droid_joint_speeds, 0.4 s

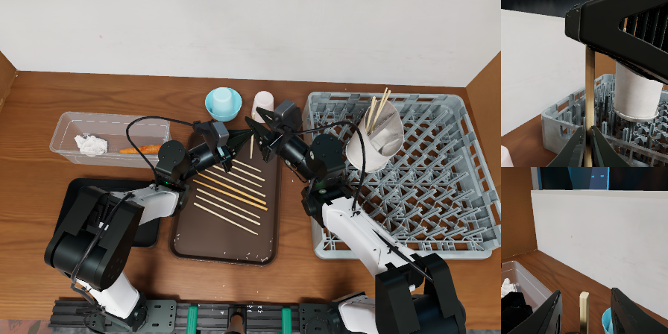R joints 21 85 46 43 -27 2, 396 -23 308, 68 73 6, 74 -68 -1, 30. L joints -21 104 43 70 40 -8, 391 -10 243, 48 -87 13, -87 -48 1, 4. Camera 8 -4 869, 43 -2 -90, 2 -100 3

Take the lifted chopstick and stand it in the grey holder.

[0.00, 0.00, 0.00, 0.00, 0.01, 0.00, 0.71, 0.00, 0.00, 0.00, 0.00, 0.01, 0.01, 1.00]
